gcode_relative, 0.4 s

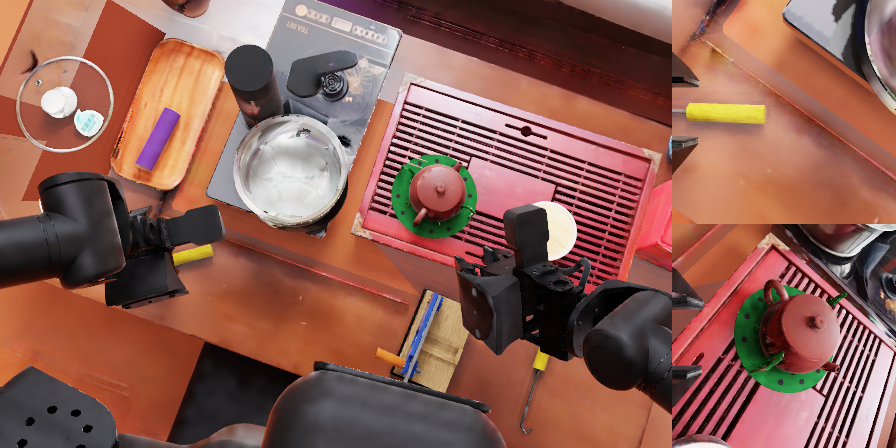R 321 -139 111, 35 42 -84, 49 -84 -22, 42. L 235 325 60, 5 -9 -99, -90 -44 -1, 39. Camera 156 37 1252, 15 3 -99, 21 -98 0

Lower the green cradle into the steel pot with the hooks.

T1 G91 G1 X-69.1 Y-92.6 Z-36.3 A-13.2 B11.3 C-23.2 S41.6
T2 G91 G1 X0.0 Y0.0 Z0.0 A0.0 B0.0 C0.0 S40.2
